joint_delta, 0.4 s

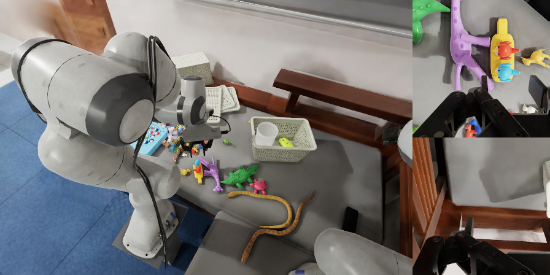R joints -5 -62 -6 -161 -4 126 -9, 347 -361 374, 46 -1 -89, -1 100 -1, 88. L joints 9 -21 -19 -168 -22 136 -24, 272 249 97, -20 -11 -97, -53 85 1, 53. Camera -200 5 859, 58 25 -77, 39 -92 0

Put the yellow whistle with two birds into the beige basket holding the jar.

R500500500500500500500501 L481578491468448604516500
